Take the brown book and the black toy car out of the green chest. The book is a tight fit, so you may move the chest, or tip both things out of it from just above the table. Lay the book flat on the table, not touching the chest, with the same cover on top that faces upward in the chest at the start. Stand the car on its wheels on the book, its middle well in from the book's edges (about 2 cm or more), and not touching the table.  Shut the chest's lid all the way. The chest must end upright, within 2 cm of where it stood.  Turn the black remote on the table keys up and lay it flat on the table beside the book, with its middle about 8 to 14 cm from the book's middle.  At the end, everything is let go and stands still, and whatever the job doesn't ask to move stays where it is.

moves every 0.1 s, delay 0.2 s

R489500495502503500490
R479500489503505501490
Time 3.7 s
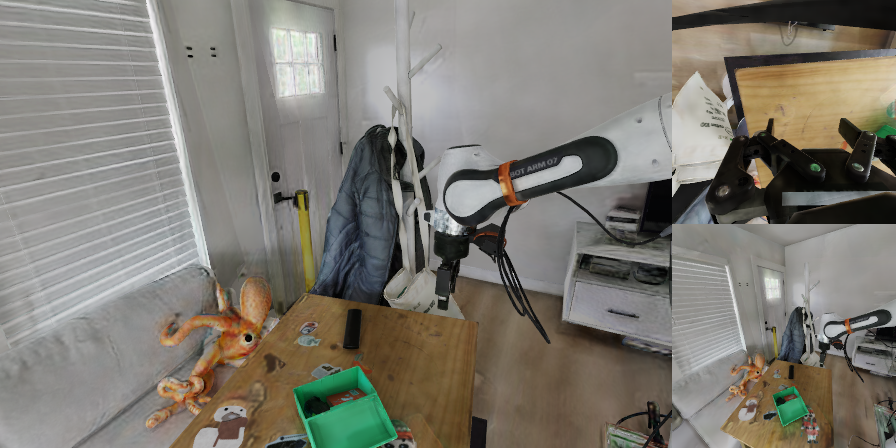C521 R556623430495599491456490411088e634527344

R467501483505508502465
R459501478506510502474
R459501477507510502476
R459500476507511503460
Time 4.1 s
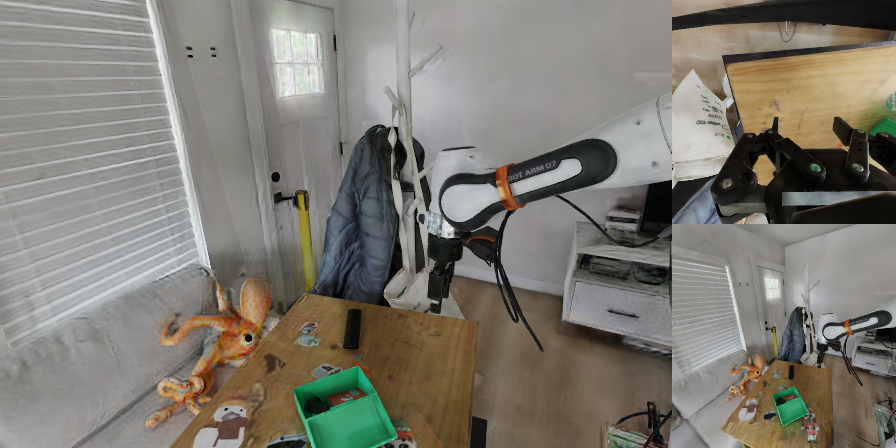C521 R550623427494600494452492413071e633527343

R461499477508511503471
R462499478508512503474
R473499484507509502482
R473499484507509501490
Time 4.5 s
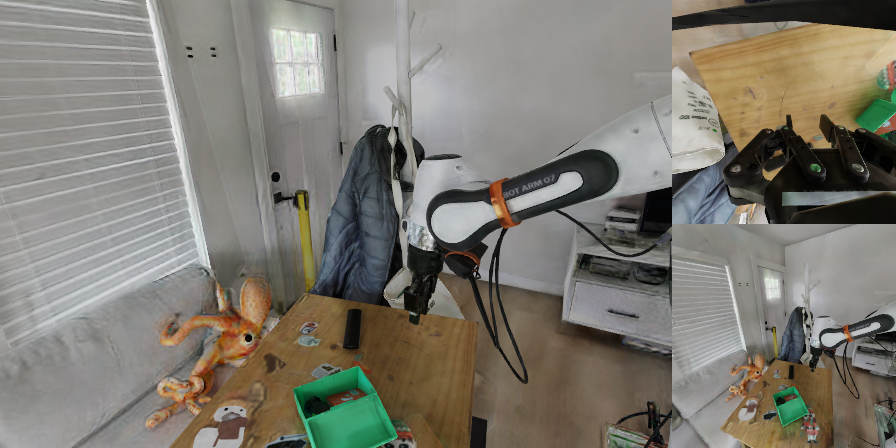C521 R536624419491600500443495418039e631527342

R471499484507510501500
R465499482508511502500
R471500486507509501500
R470502485507509501500
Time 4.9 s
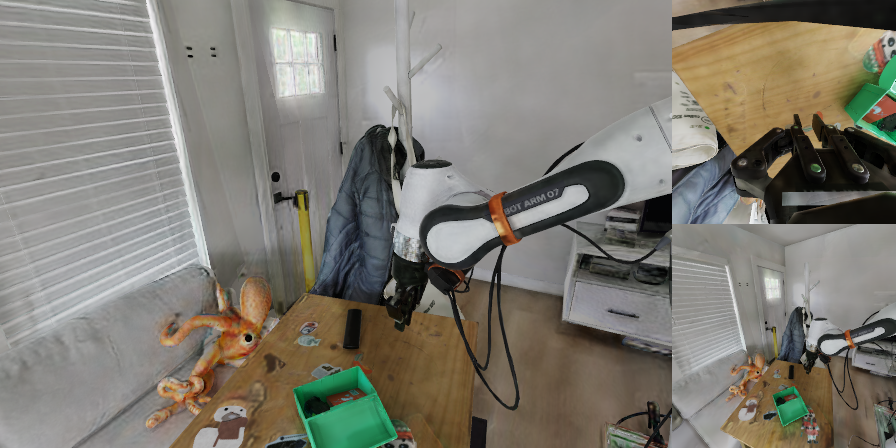C521 R527623412489599506436498423023e630527341

R468502486507510501500
R462501484508511502500
R468500488507508501500
R465499487507508501500
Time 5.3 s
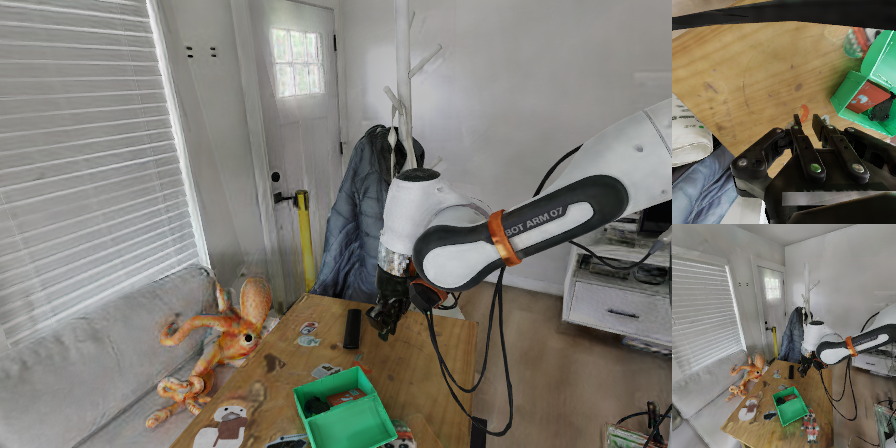C521 R518624405488598513429501430023e627527340

R462498488507509501500
R457498486507511502500
R463499489506509502500
R461499488506509502500
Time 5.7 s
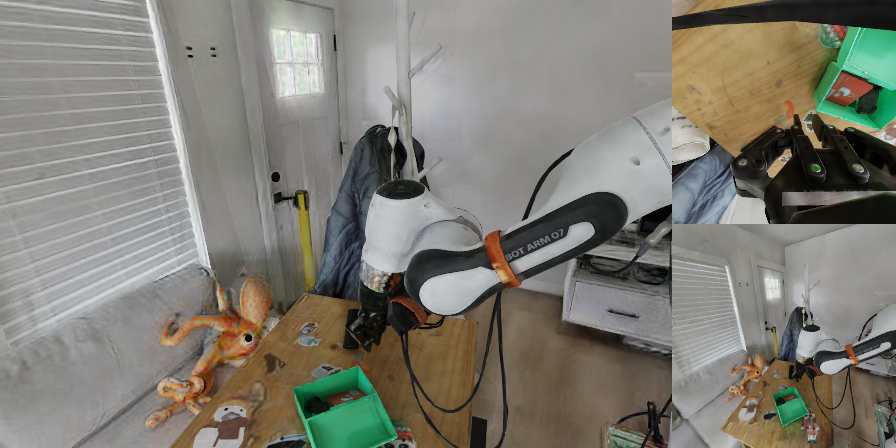C521 R509624399488597520423504436023e623527340

R459499488506510502500
R455498485507511502500
R463499488506508501500
R463499487506509500500
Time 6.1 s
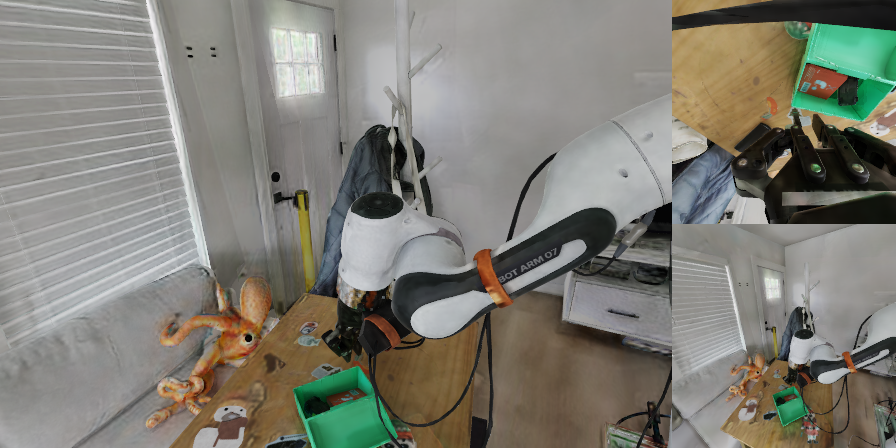C521 R498624393488596526418505444023e617527341

R462499487506510500500
R460498487506511500500
R461498486506510500500
R465499489505509500500
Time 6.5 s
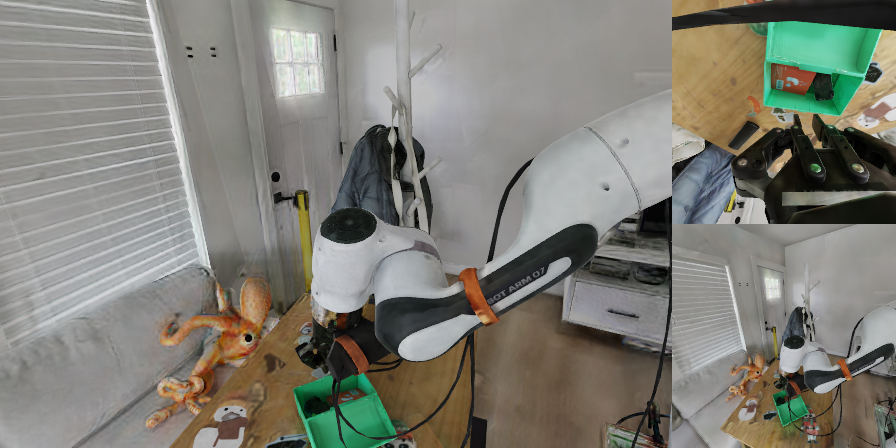C521 R488625387488594532413506451023e610529343

R471499492505507500500
R476498495504506500500
R483498498503505500500
R486497499503504499500
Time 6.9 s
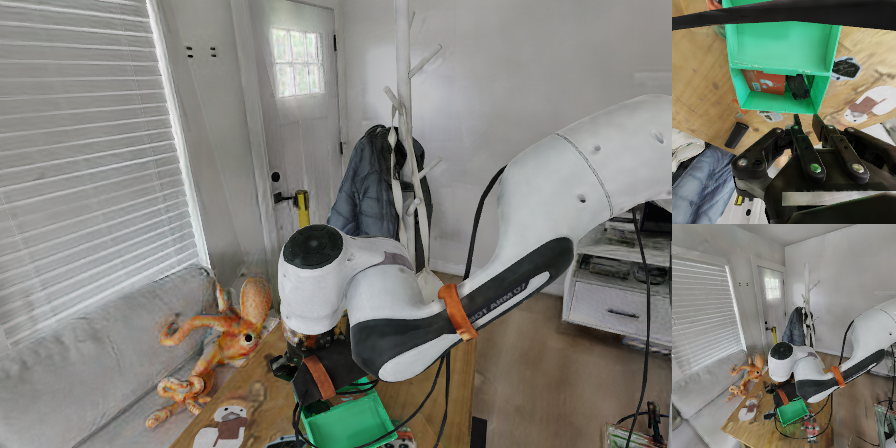C521 R480625381489592537410506458023e603531345

R488497499503504499500
R488497499503504499500
R488497498503503499500
R488498498503503499500
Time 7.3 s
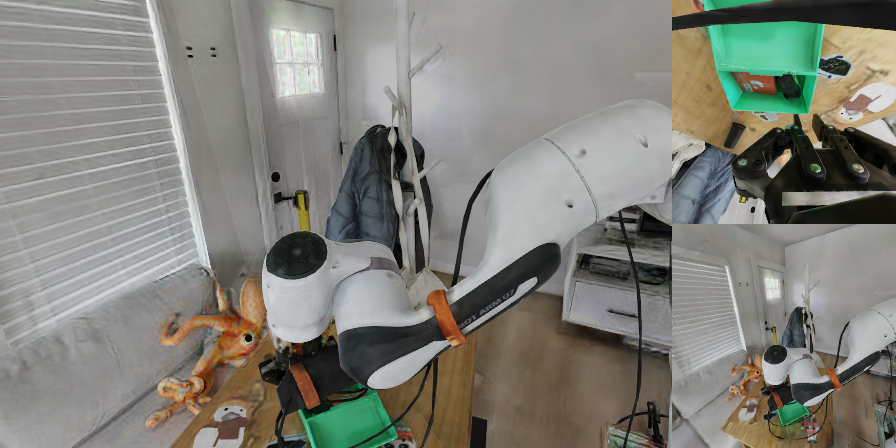C521 R476625379490592538408506461023e599532346

R488498498503503499500
R490498499503503499500
R493497501503502499500
R495497502
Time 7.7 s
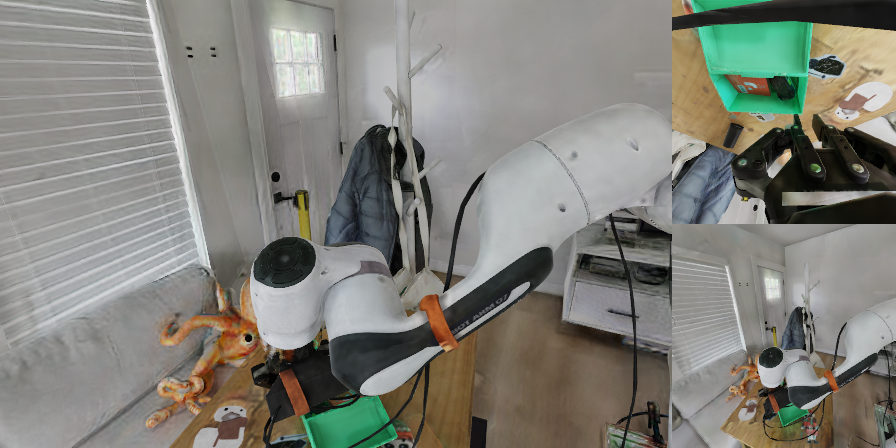C521 R474625378491591540408507463023e597533346

R496497503
R497497503
R497497503
R497498502
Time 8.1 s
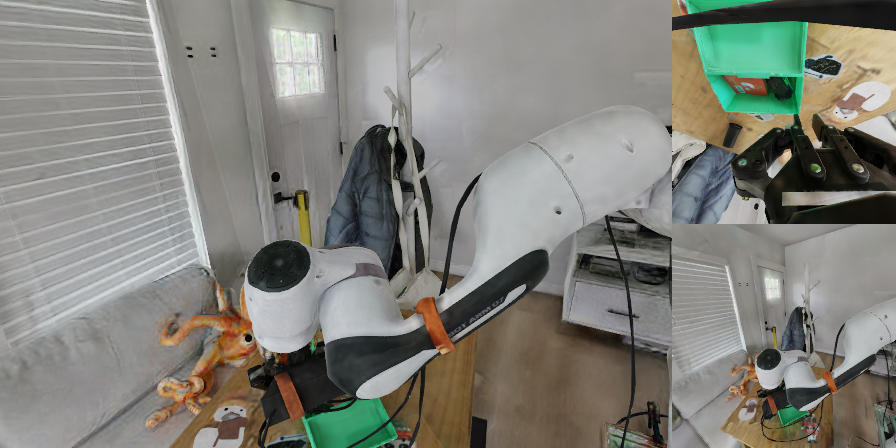C521 R473625378491591541407507463023e595533346

R498499501
hold
hold
hold
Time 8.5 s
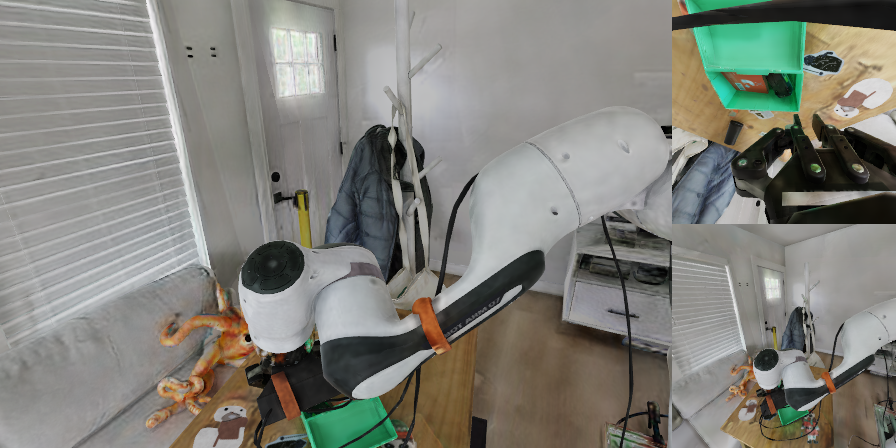C521 R472625378492590542407508464023e594534346

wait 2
R504505498
R506511496499499501500
R509520494
R511526493
R509525494500498501500
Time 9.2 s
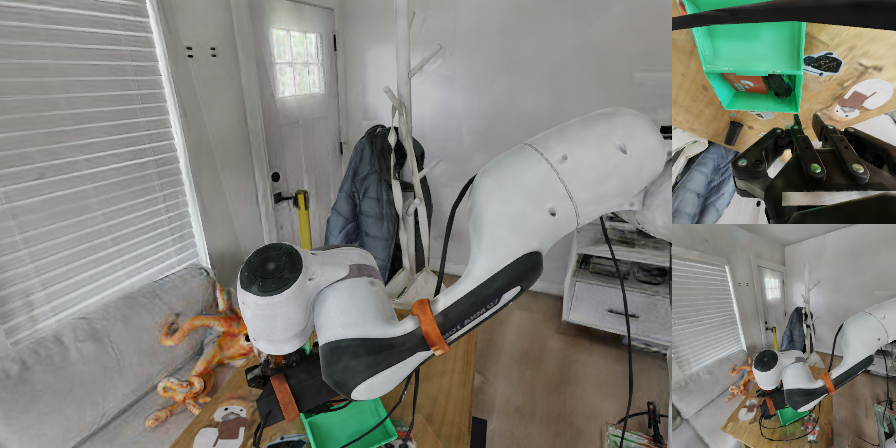C521 R473626378492590542407509464023e594534346

R507523495
R505520497
R504518498499498502500
R503515499499498502500
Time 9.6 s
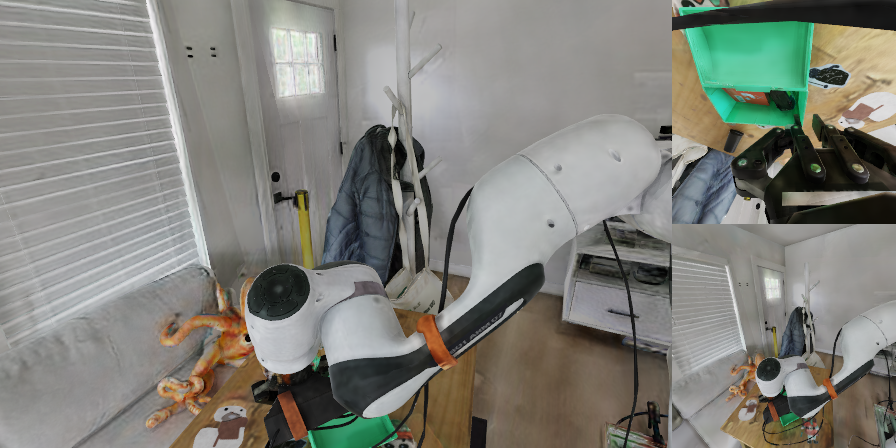C521 R475632376493590542407510464023e594534346

R503513499
R503512500
R503512501
R503512501
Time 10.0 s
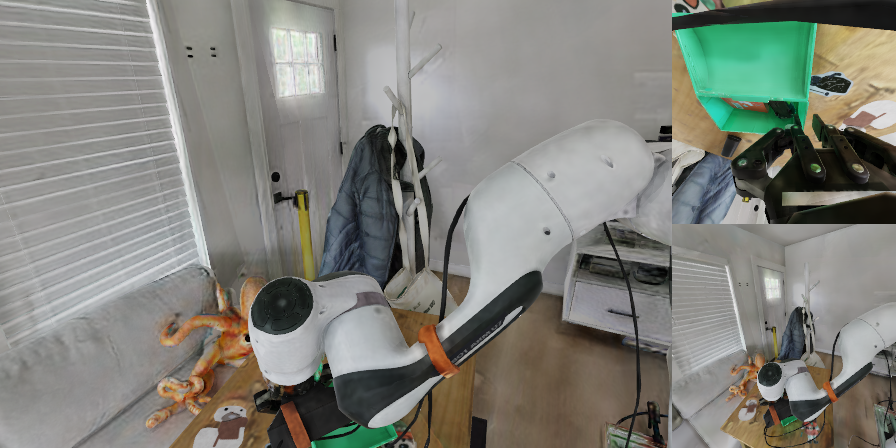C521 R475636376493590542408510463023e593535347

R502512501
R502509501
R502506501
R502504501499499502493
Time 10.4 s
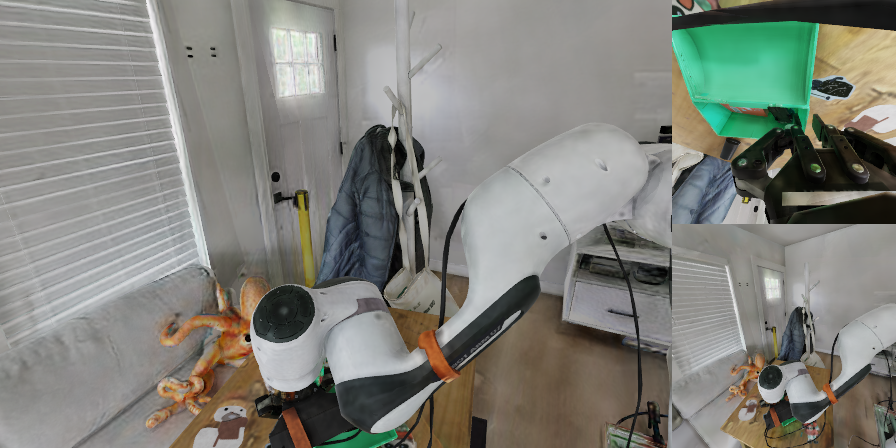C521 R475638376493590542408510463023e592535347

R503503502499499503493
R503503501500500502495
R504501501
R504498500
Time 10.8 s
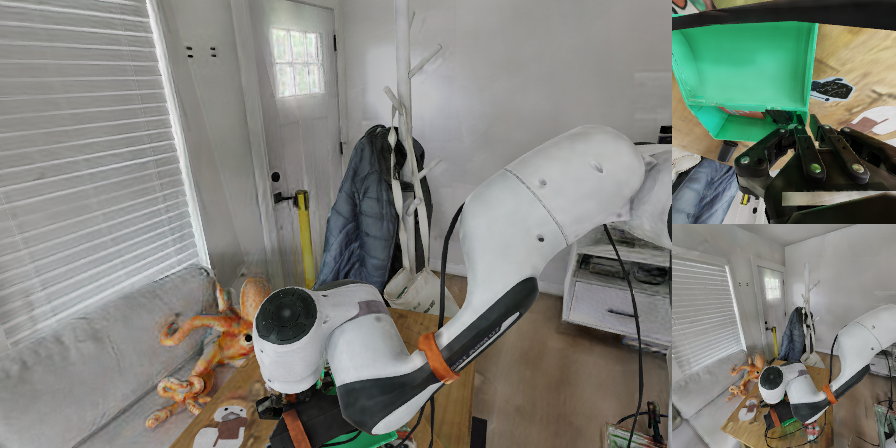C521 R475640376491591541408508462016e592535347

R503496499
R502496499
R501497500
R501500500
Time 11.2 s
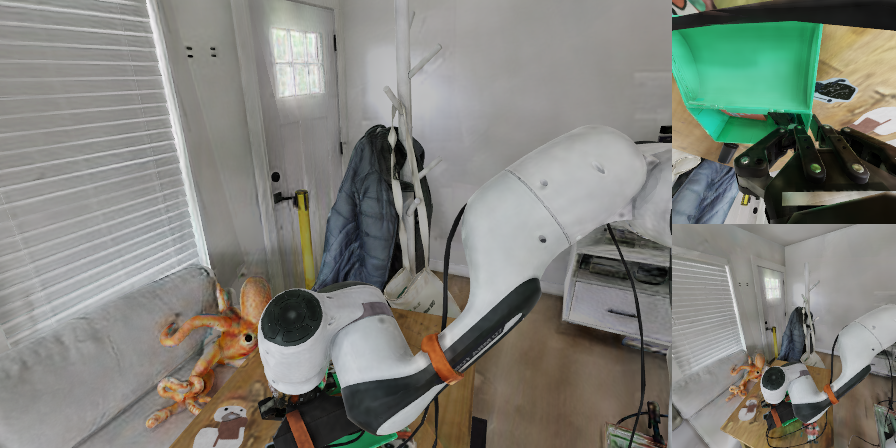C521 R475640376491591541408508463016e592535347

hold
R500502500499500500491
R499501500499500500491
R499501500499500500493
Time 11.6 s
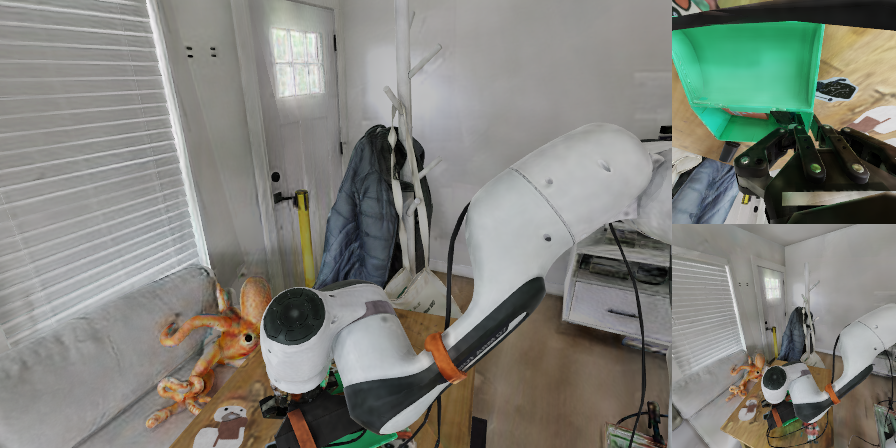C521 R476639376491590542408508463016e593534347

hold
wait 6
R499501499500500500493
R499500499500500500493
R499500499500500500494
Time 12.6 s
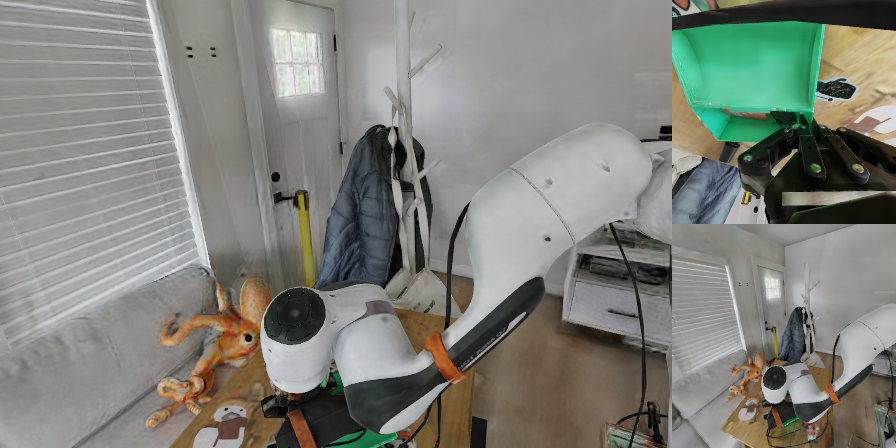C521 R476639376491590542407507463007e593534347

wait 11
R499498500498500499497
R499495500497501498497
R500491500492502497497
R500488502488503495497
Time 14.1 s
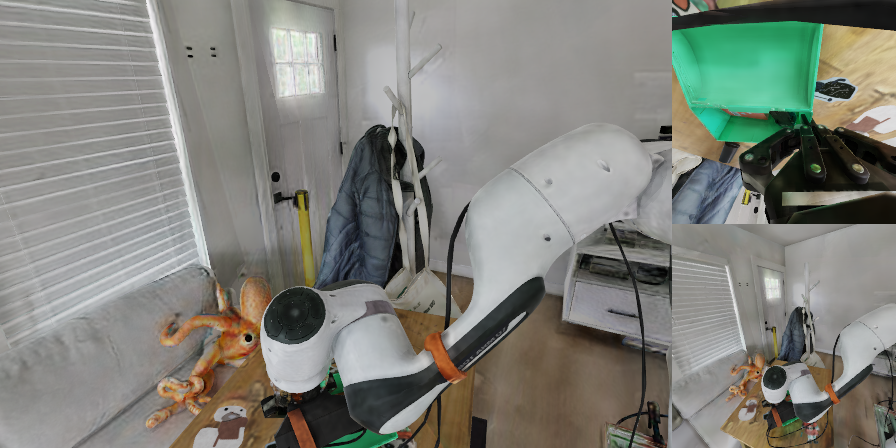C521 R476639376490591541407507463003e593534347

R500487506483504493497
R499487508479505492497
R498488510477506492497
R496490510475506492497
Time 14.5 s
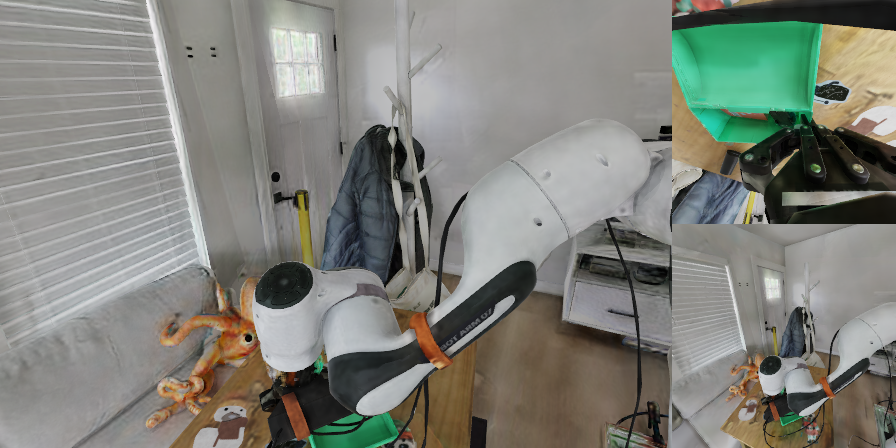C521 R476637374496596528406506466003e593535348

R495492510475505492497
R493493509474505493497
R493493509474505494497
R493494509473506494497
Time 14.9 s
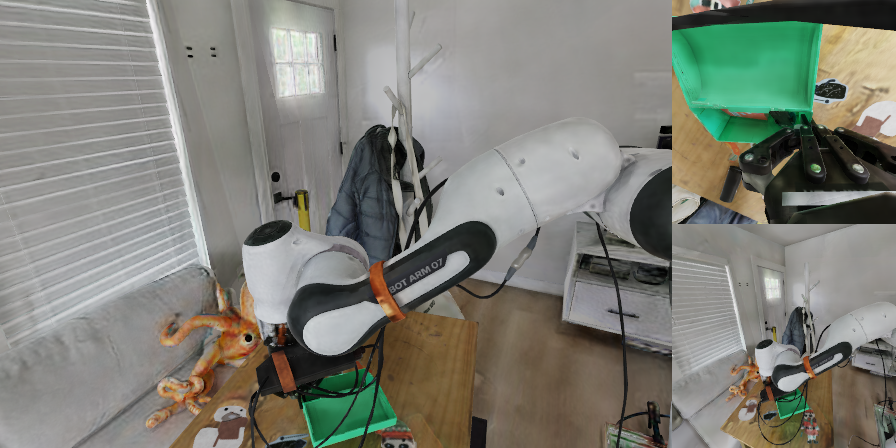C521 R477635376505600504404506472003e589538353

R493494509473506495497
R493494509473506495497
R493495510473506496497
R494496510473506496497
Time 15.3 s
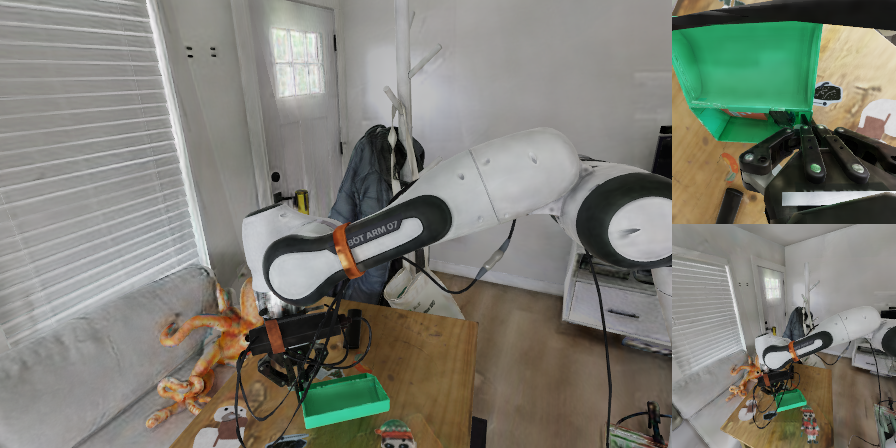C521 R476635378511597477403505477003e583543361

R494497510472506497497
R495497510472506498497
R495498510473506499497
R496498510475506499497
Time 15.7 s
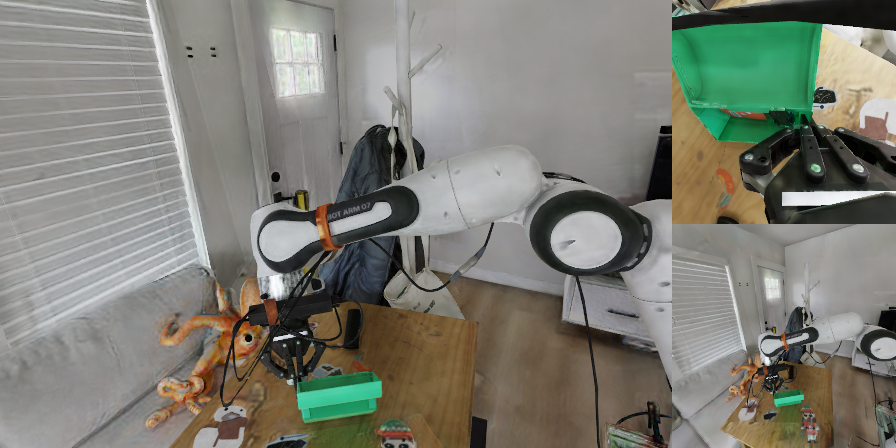C521 R475635380512586451402504483003e577551370

R496498509477506499497
R497498509478505500497
R498498508479505500497
R499498508480504500497
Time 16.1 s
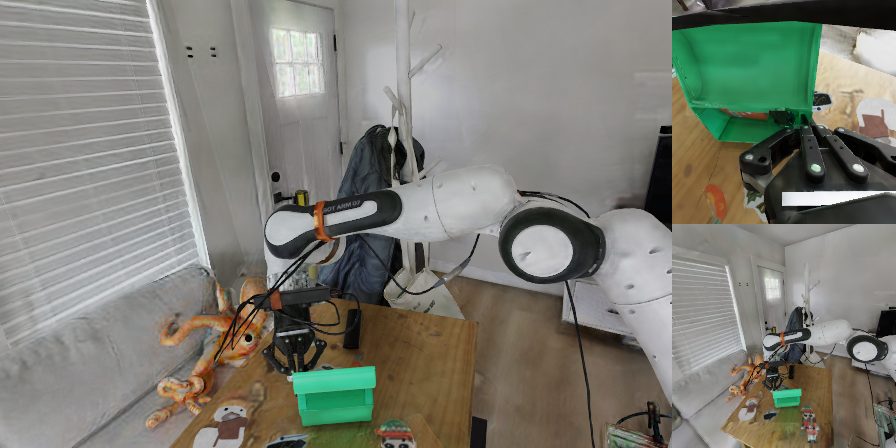C521 R475636382509571430401503489003e574561379

R500498508482504500497
R501499508483504501497
R501497507487503500497
R502497506489502500497
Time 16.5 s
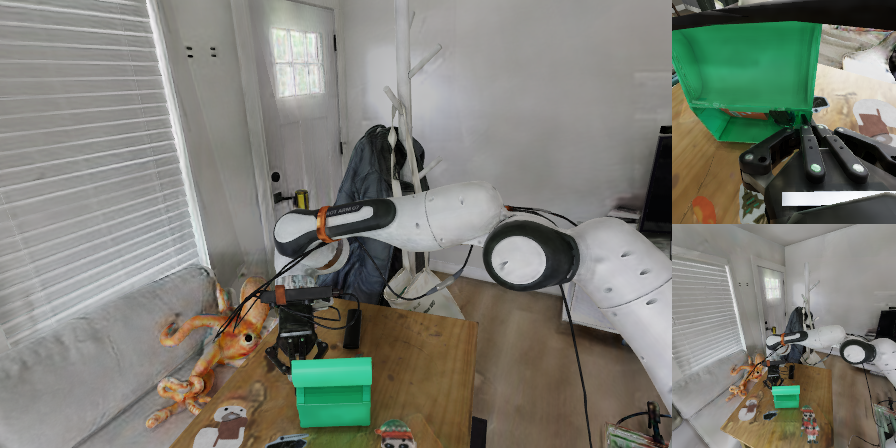C521 R474638383505557418400501494003e573568386

R502496506490501500497
R502495504493501500497
R502495504495500500497
R502494503
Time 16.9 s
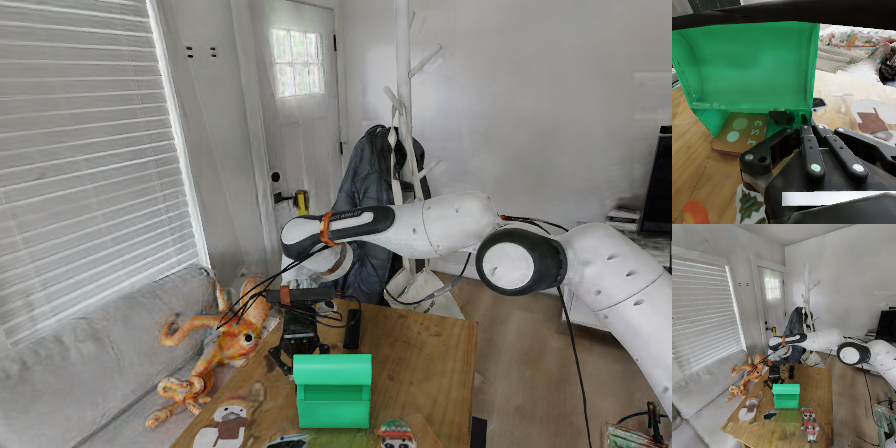C521 R474639385503548412400500497003e573573390

R502494502
R502494502
R503495502
R503496503
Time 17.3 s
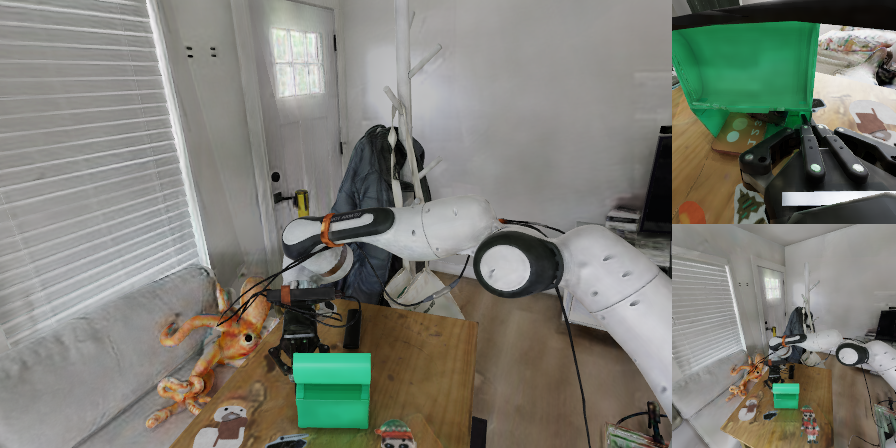C521 R474639385502545411400499497003e573575390

R502497502
R501498501
hold
hold
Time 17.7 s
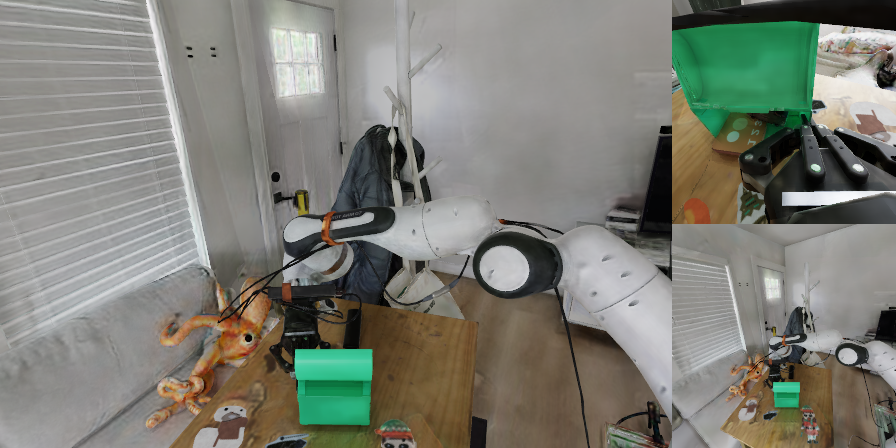C521 R475638385503545411400499496003e573576391

hold
hold
hold
hold
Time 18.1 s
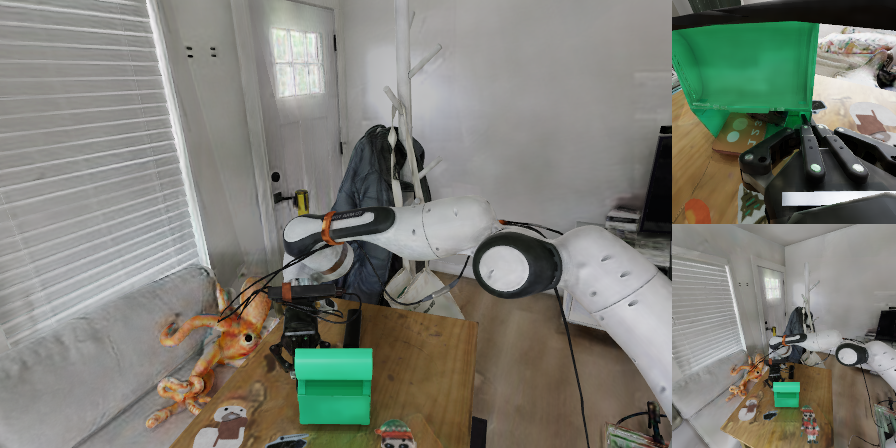C521 R475637385503544410400500497003e573576391

hold
R500500500505499499497
R500500500509498499497
R501500500516496499497
R502501500523494499497
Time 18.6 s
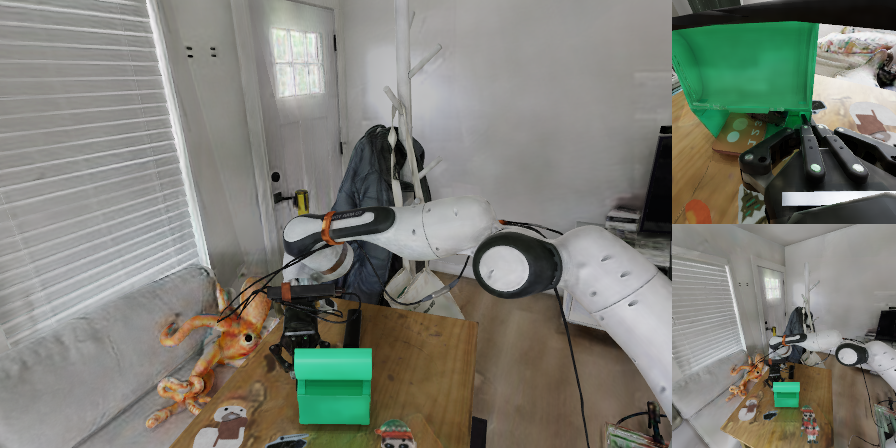C521 R474637385503544410400500497003e572575391

R502500500528493499497
R504499499531492499497
R506498498532492499497
R509498499533492499497
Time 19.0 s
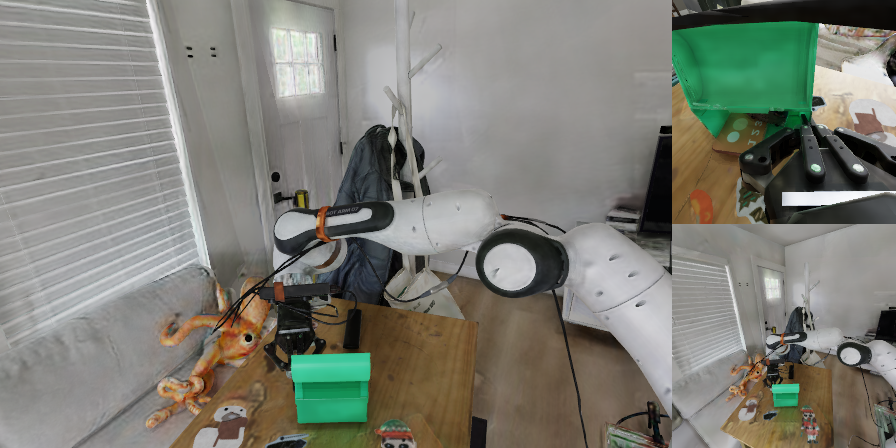C521 R473637385507558419400501492003e572571386

R511498500533492500497
R512498501532492501497
R514499501532492502497
R515499501532492502497
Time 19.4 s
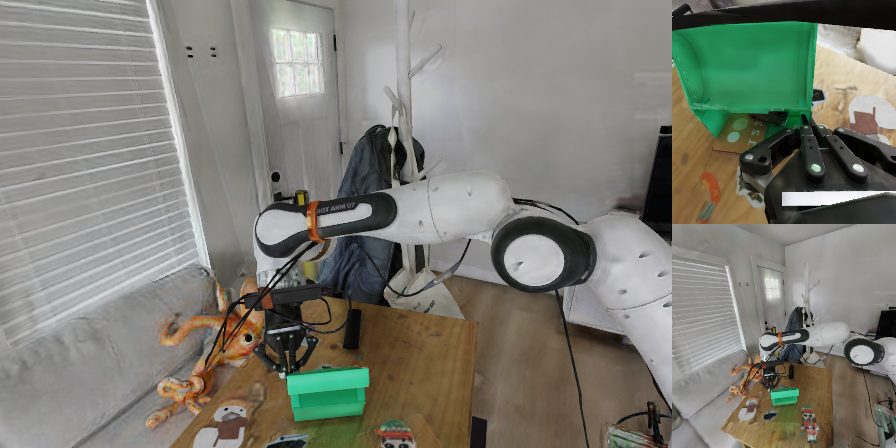C521 R471635383512579440401503485003e572562377

R516500501532491503497
R516500501532491503497
R517500501531491504497
R517500501531491505497
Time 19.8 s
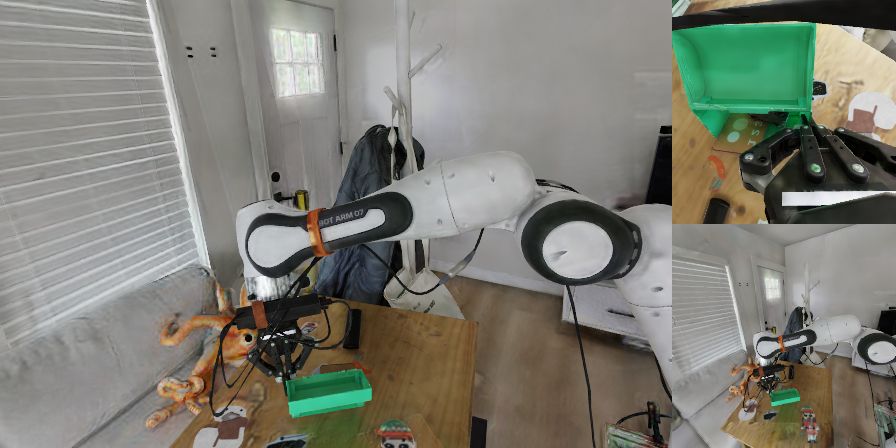C521 R470634381512593465402505479003e575552367

R518500501530490506497
R518500501529490506497
R519500501528490506497
R518499501526491506497
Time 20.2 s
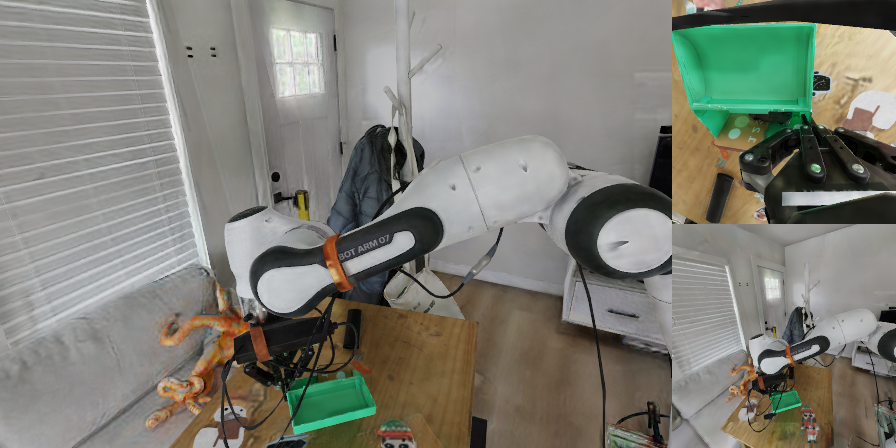C521 R470635379508599493404506474003e580544358

R517499500524491506497
R516499500522491506497
R516499500521491506497
R515500501520491506497
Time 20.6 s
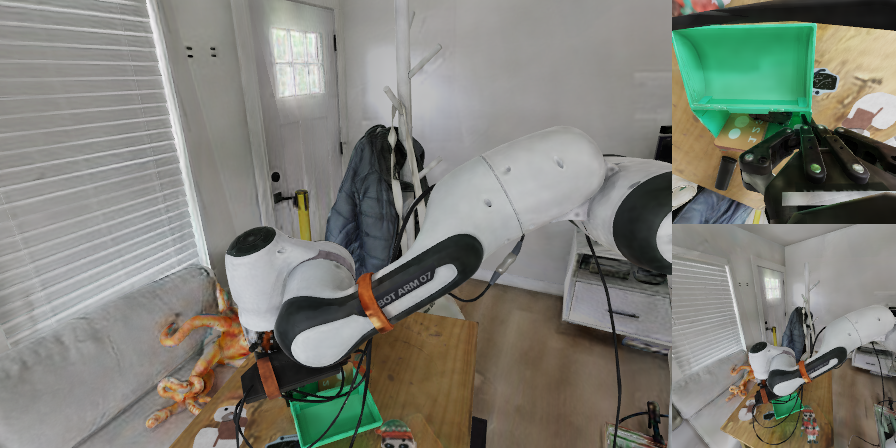C521 R471635378502599516405507470003e586539352

R514501501518491505497
R513501500516492505497
R512502500512492503497
R512503500509493502497
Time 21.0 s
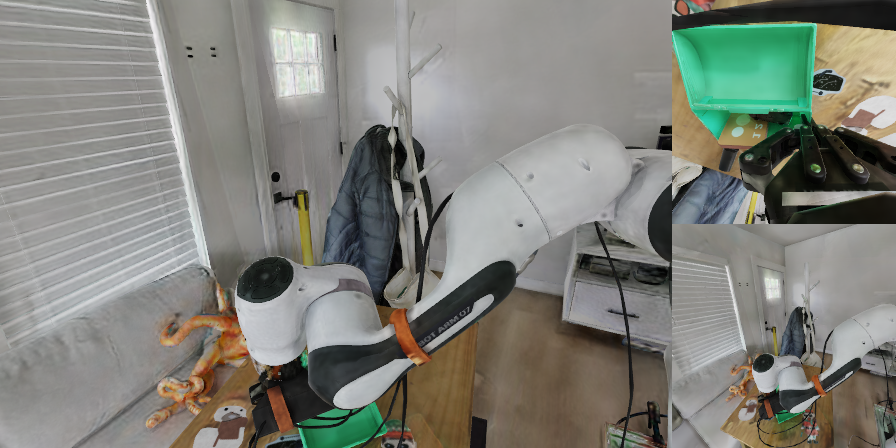C521 R472637376496594533406507468003e589537348

R511503501506494502497
R509503502505494501497
R508502503504494501497
R508502503503495501497
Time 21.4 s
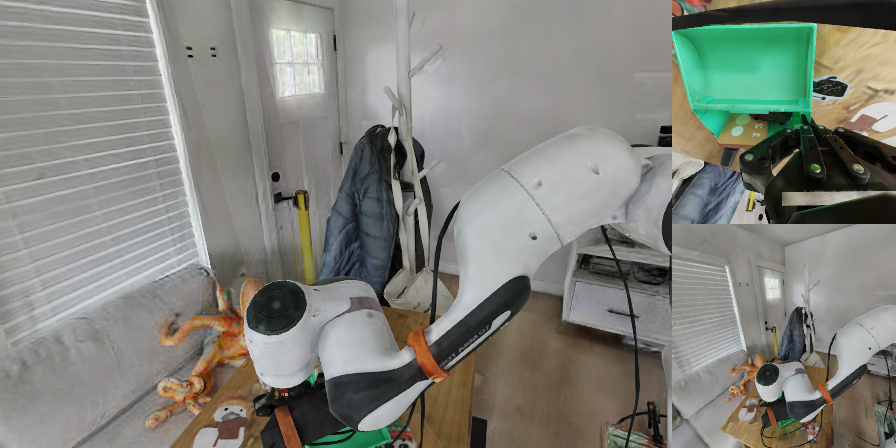C521 R473639375493592539406507467003e590536347

R508502503503495501497
R508502503503495500497
R508502502503494500497
R508502502502494500497
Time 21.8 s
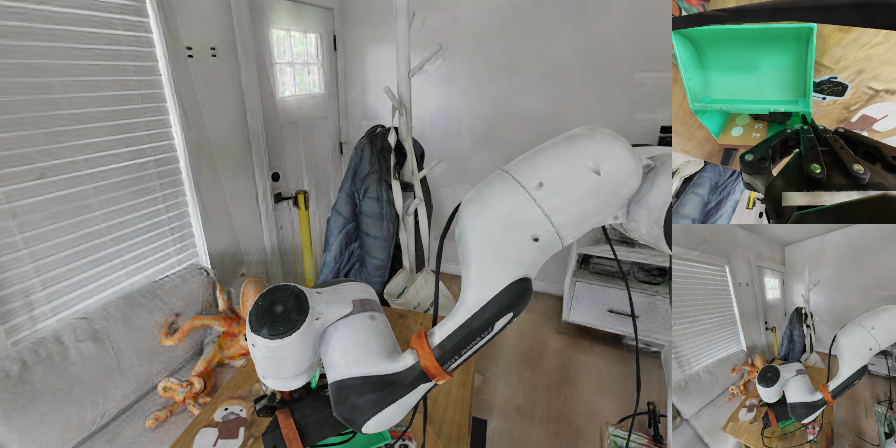C521 R473639375493591540406507467003e591536347

R508502502502494500521
R508502502502495500521
R507501502501496499519
R504499501501497499509
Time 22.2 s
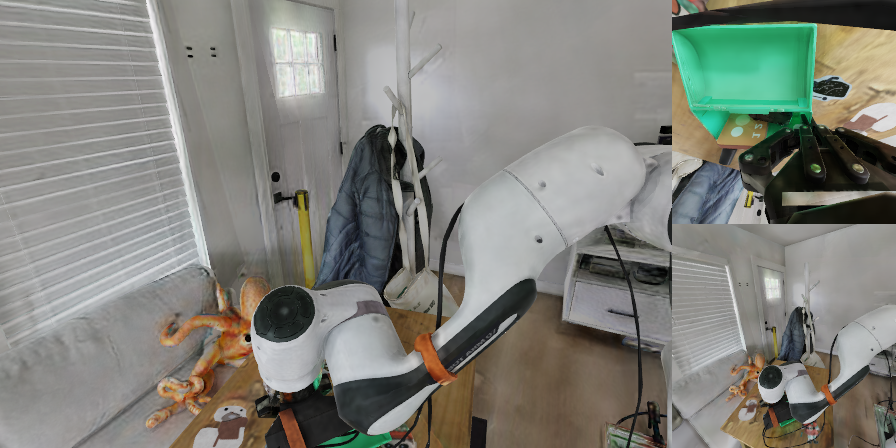C521 R474640376491591541407507465009e591535346

R501497500
R499497499
R498499499
hold
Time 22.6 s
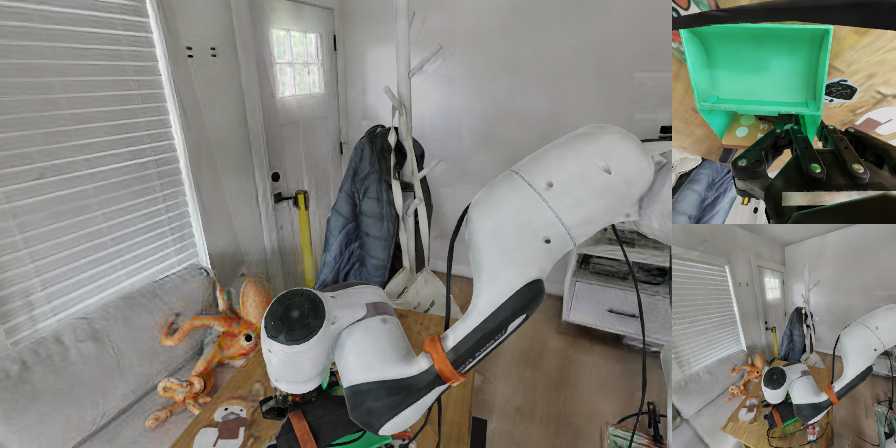C521 R476640376491591541408508462024e593534346

hold
hold
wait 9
R498499501
R498499501
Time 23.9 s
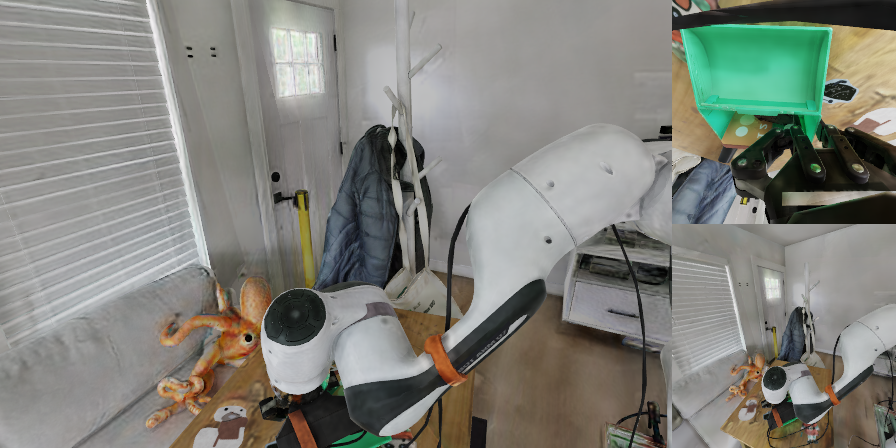C521 R476640376491591541408508462024e593534346

hold
hold
hold
hold
